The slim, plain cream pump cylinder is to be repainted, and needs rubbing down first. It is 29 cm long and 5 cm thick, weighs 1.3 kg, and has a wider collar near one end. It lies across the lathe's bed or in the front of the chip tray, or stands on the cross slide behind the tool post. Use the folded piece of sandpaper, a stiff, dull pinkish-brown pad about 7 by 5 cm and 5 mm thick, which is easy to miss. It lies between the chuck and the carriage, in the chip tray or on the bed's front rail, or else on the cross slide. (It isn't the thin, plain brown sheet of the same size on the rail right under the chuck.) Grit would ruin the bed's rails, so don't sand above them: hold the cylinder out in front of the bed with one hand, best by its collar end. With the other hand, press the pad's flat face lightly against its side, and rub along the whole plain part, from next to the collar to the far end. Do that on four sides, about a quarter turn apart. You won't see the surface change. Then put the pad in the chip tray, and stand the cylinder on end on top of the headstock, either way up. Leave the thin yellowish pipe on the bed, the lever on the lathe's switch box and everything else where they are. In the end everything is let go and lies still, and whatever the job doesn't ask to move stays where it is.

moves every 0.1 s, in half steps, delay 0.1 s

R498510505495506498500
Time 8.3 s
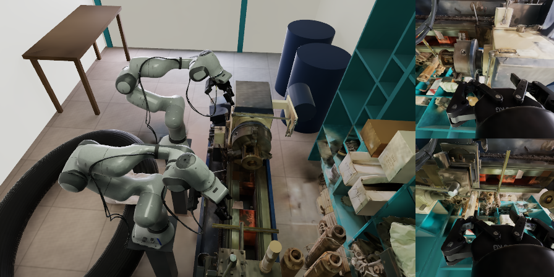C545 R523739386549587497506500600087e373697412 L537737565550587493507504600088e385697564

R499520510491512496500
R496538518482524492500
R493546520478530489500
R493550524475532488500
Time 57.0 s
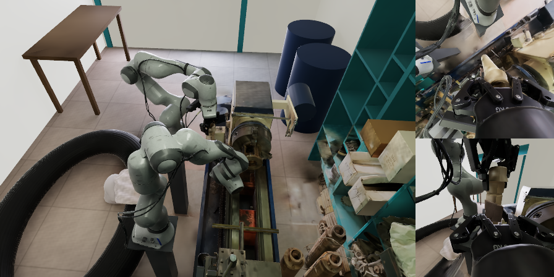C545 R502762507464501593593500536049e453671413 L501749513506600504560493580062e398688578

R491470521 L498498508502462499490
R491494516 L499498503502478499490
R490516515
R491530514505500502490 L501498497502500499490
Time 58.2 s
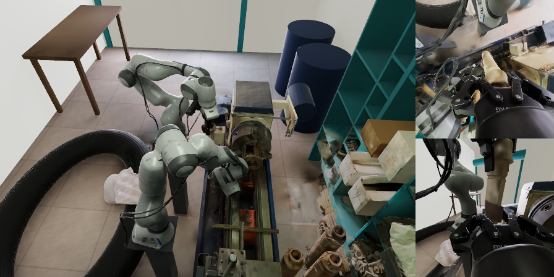C545 R500774511465495594594500535048e469676413 L501749514508599509543488589062e395689573

R495542516504498500490
R496546518504500500490 L501498502506500499490
R493548517505500502490 L501500502506500499490
R493550520 L500500504507500501490
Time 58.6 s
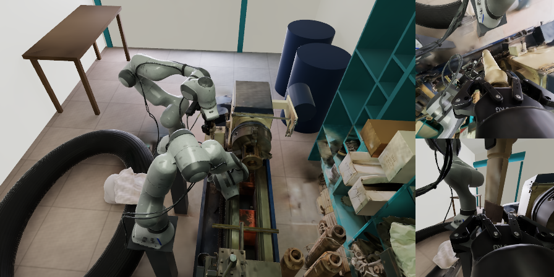C545 R499783514465492593594500535048e481683412 L501749514508599511543486589062e396688573

R494552519505500502490 L500500504507500501490
R494552522505500502490 L500500504507500501490
R494552522505500502490 L500500504508500498490
R493556524505500502490 L498502505508500498490
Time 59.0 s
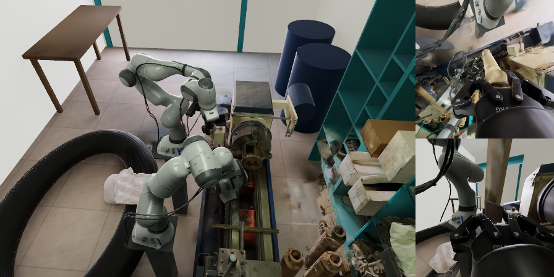C545 R498794517466488593594500535048e493693413 L501749514508599514543484589062e397687572

R492554527505500502490 L499500507507500501490
R499506507502500499490 L501500506502500499490
R507458487496498497490 L503500505498500496490
R511422474491498496490 L502502504494502494490
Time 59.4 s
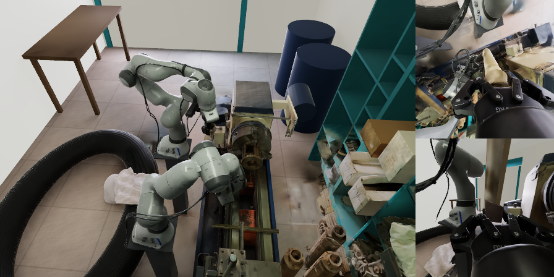C545 R497801520466485593594500535048e499701415 L501748514509598516543482589062e397687572

R503426476492500498490 L497506504493502495490
R499442482495502498490 L497506504494500497490
R505444484496502500490 L499504503495500496490
R507442487495500498490 L501504502495500496490
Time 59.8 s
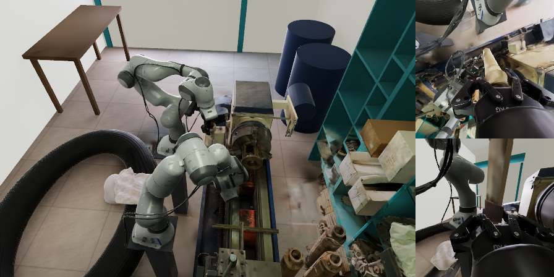C545 R499787515465491593594500535048e485686413 L502748514513599510543485589062e394691574

R503442489495500498490 L499504503495502496490
R500448491496500500490 L499504503495502496490
R500448491496502500490 L501504502494500494490
R501450493 L501506502494500494490
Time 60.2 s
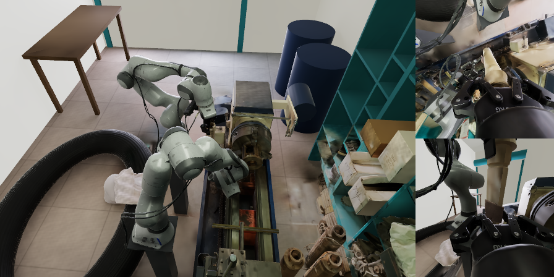C545 R500776512465495593593500535048e472678413 L502748513516599506543487590062e391693576

R499450494496500497490 L501506502494500497490
R498454496 L500506500495500496490
R498456496496500500490 L503504501495500496490
R497472499 L500504500
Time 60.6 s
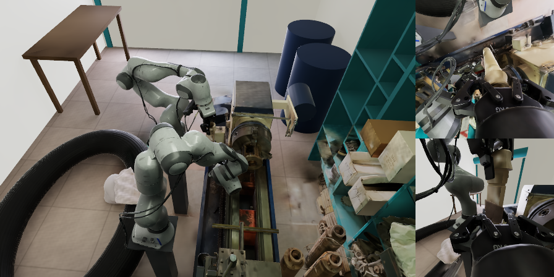C545 R501767510465499594594500535048e461673413 L502748513519598502542490590062e389696578

R496476500 L500506500498502496490
R498478501500500500490 L503504501
R498472501 L503504501498500496490
R496478502
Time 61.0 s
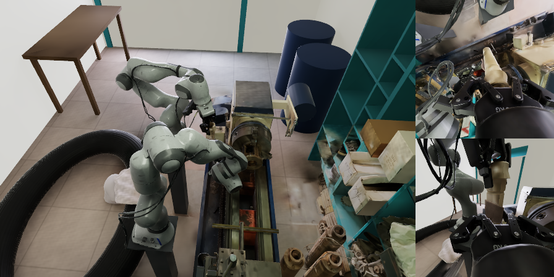C545 R501763510465500594594500535047e455671414 L502748513521598500542491590062e388698579

R495484503 L501500502496500497490
R496486500500500500490
R496482500 L502500499495500496490
R496478500
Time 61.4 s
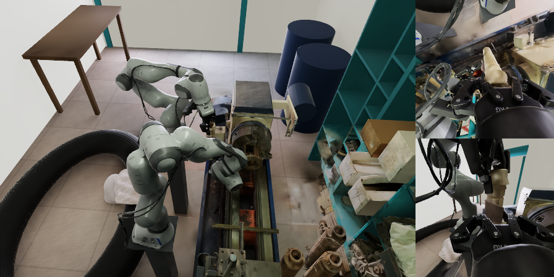C545 R502760510465501594594500535047e452671414 L502748513522598499542492590062e387699580

R494484501500500500490
R495490503
R495494503
R495494503
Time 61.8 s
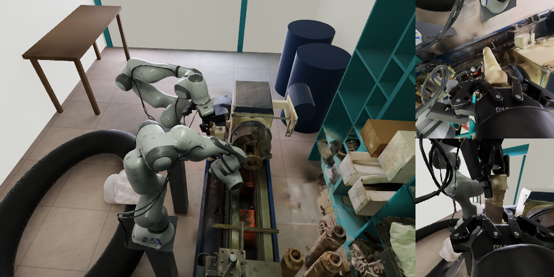C545 R502758509465502594594500535047e449670414 L502749513522597498542492591062e387699580

R495494503
R495494503
R495496503
R495496503
R495498503
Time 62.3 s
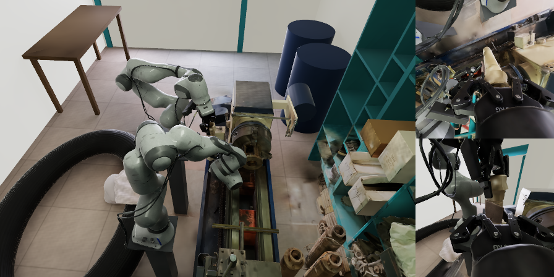C545 R502758509465502594594500535047e449670414 L502749513523597498542492591062e387700580

R495498503
R495498503
R495498503
R496498502
R496498502
R496498502
R496498502
R496498502
R498508496 L501500502499484498490
R501518488 L501500502499468498490
R504528482 L501500502502462499490
R508532477 L502496504502462499490
R509522484 L500492504503462501490
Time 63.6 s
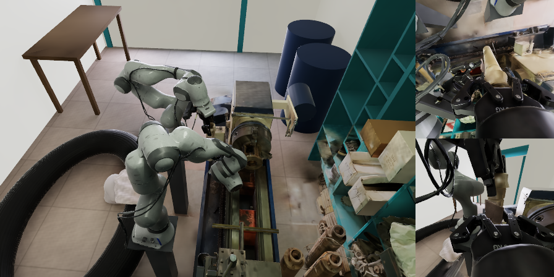C545 R501761508465501594594500535047e451671414 L502749513524597502520493598062e385700575

R509508491 L495496503501462502490
R505502497 L495496503502462504490
R505504497 L496496505503462501490
R504506495 L496496505503460501490
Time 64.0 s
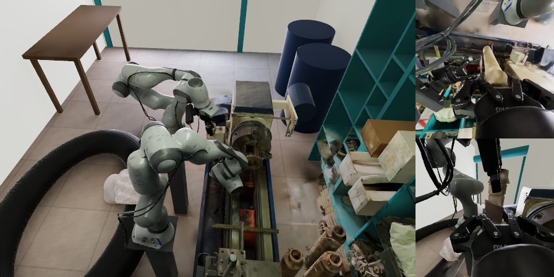C545 R501762507464501593593500536047e453671413 L503749514522597509491493599062e383700566

R506506494 L495496503501460502490
R504504495 L495496503502462504490
R504502498 L496496505502462504490
L495496503501462502490
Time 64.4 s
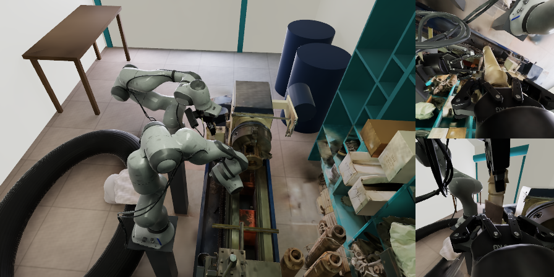C545 R502763506465501594594500535047e453671413 L502749514519597515463493592062e383699558

L493496504501462502490
L493496504501462502490
L493494504501462502490
L495496503501462502490
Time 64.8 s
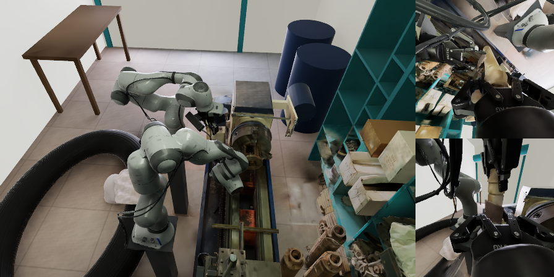C545 R502763506465501594594500535047e453671413 L502749515514597519438494578062e384699550

L493496504501460502490
R497490506 L495496503501460502490
R496480514 L495494503501462502490
R493472520 L492494502501462502490
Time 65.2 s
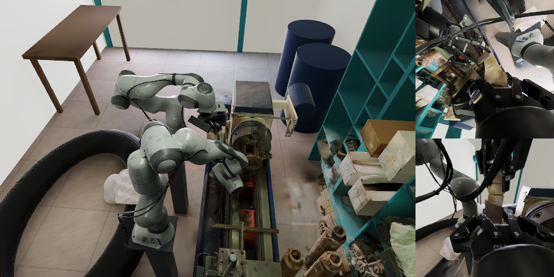C545 R502762507465501594594500535047e453671413 L502749515509597522418495557062e385700542

R492472518 L492496502499462503490
R493496513 L492496502500478504490
R493518508 L496496502500494504490
R493532508504500503490 L496496500
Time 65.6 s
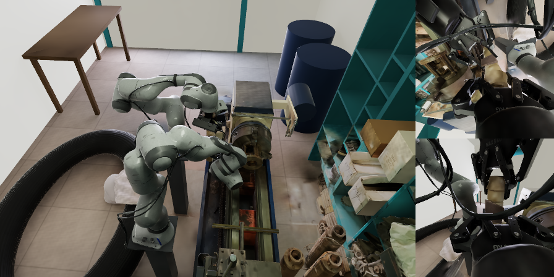C545 R501759509465502594594500535047e450670414 L501749515503597523408494539062e386700536

R496536509 L497492499499500503490
R494536510504500500490 L497492499
R494536510504500500490 L497492499500500504490
R492540511 L497492499
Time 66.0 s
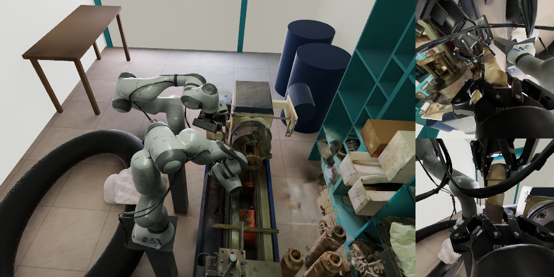C545 R501766510465499594594500535047e458672413 L501750515502597524408492539062e387699536

R493542513503500501490 L497490499500500504490
R493540513503498501490 L497490499
R491542514504498500490 L497494499501500506490
R492546515504498500490
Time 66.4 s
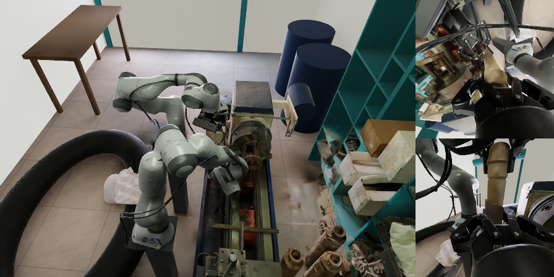C545 R500774512465495594594500535047e469676413 L500749515500597524408490539062e388698536

R492548515504500503490 L500500500503500505490
R492548515504500503490 L498498501
R491548516504500500490 L498498501504500503490
R492550518504498500490 L499500503505498504490
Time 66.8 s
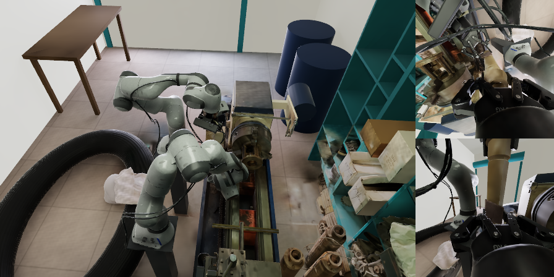C545 R500783514466492594594501534046e481683412 L500749515498597525409488539062e390697535

R490552519505498502490 L499500503505498504490
R491554521505500502490 L498498501505500504490
R491556521505500502490 L496498502505500504490
R491554525505498502490 L495500503506500506490
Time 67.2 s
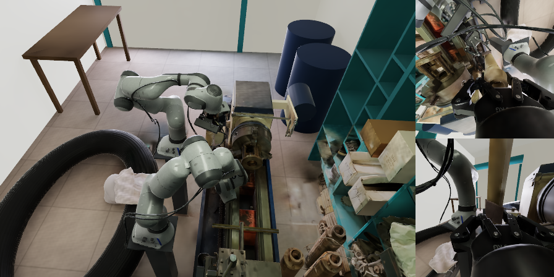C545 R498794517466487593594501535046e493693413 L501749515496596527409485538062e391695534

R492554527505498502490 L496502505506498506490
R498508505502500499490 L496502502499498503490
R506458485496500497490 L496500500494500501490
R510424472491500496490 L495502498489500501490
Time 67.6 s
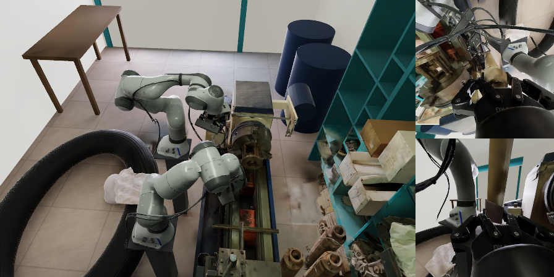C545 R497801520465485593594500535046e499701415 L501748515494596527409484538062e392694534

R506426477491500496490 L492506502489500501490
R501442486495502498490 L492508502492500502490
R506444485496502500490 L494504501493500499490
R504442486 L495504498491500500490
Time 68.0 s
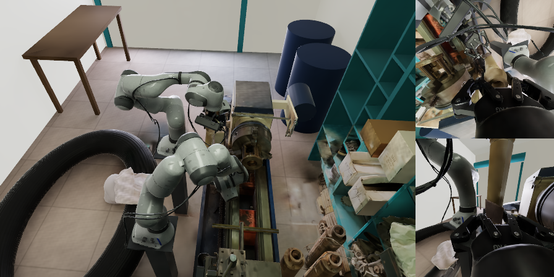C545 R499787515465491593594500535046e485686413 L501748515495598521409487538062e391695535

R502442487495500498490 L496506500492500502490
R500446491495500498490 L494506501492500502490
R502448492495502498490 L495506498492500502490
R501448493497502499490 L495504498491500500490
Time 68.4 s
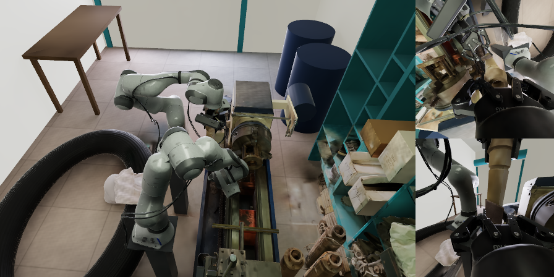C545 R500776512464496593593500536046e472678412 L501748515495599515409489539062e390695536

R499452494497502499490 L494506497492500502490
R500454496497500499490 L494506497492500502490
R498456496497500499490 L495506498492500502490
R497470499 L495506498
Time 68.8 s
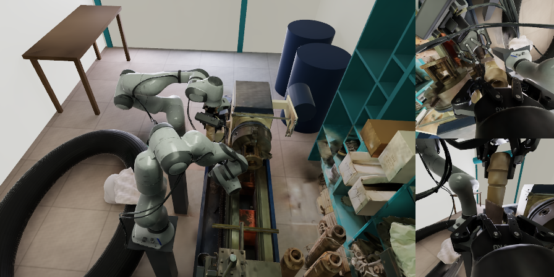C545 R501767511465499594594500535045e461673413 L501748514495599509408491539062e390696537

R496476500498500501490 L494506497496500500490
R498478501 L495506496496500500490
R498472501499500498490 L496506497494500501490
R496480502 L495508498
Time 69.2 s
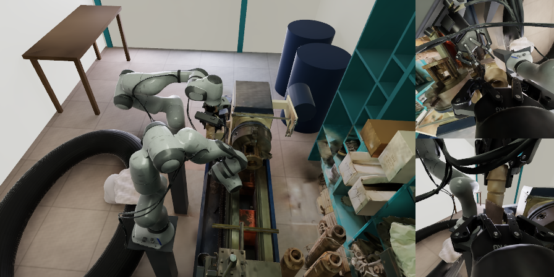C545 R501763510465500594594500535044e455671414 L501748514495600506408493540062e389696538

R496484502 L496504497
R496484502 L498502496496500502490
R496480502500500500490 L498502496
R496478502 L496502497494500501490
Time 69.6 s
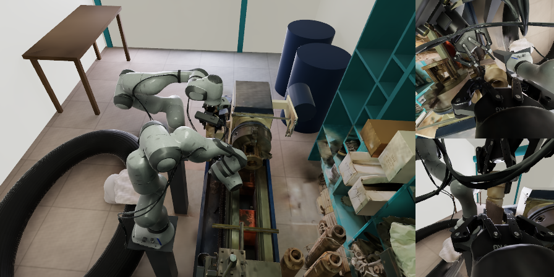C545 R501761510465501594594500535043e452671414 L500749514495600505409493540062e389696538

R497480504 L496502497
R493486504500500500463
R492490507500500500468 L503502496
R490492507502498499473 L504502495
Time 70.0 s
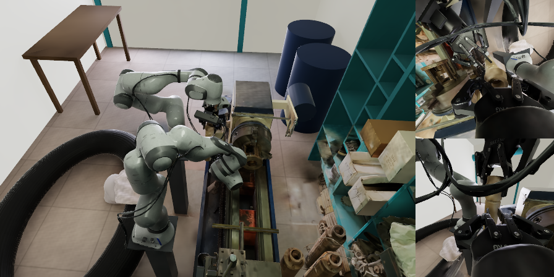C545 R502759509466503594594500534026e449670414 L500749514494600503409493540062e389696539

R500500500500500500477 L500500500500500500490
R500500500500500500486 L500500500
R499500503500500500495
hold
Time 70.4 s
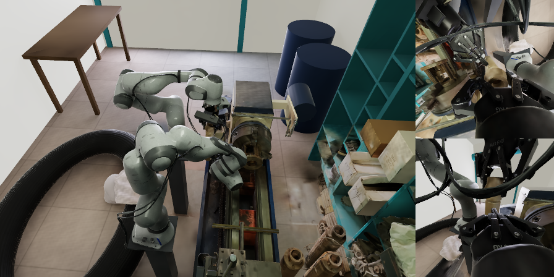C545 R502759508466503594594500534000e448670414 L500749514494600503409493540062e389696539

hold
R507498480
R516498457
R519518442491496496500
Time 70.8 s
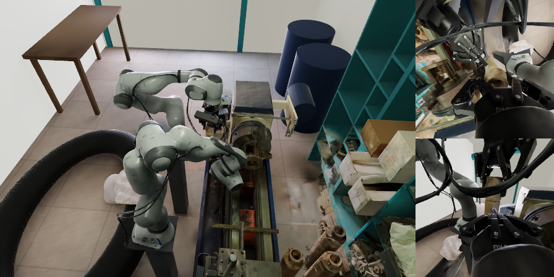C545 R503759506466503594594501534000e449670414 L500749514494600503409493540062e389696539

R514538442482490492500 L498498505
R506558465473486487500 L500500504
R505566475470484487500
R501544488482490492500
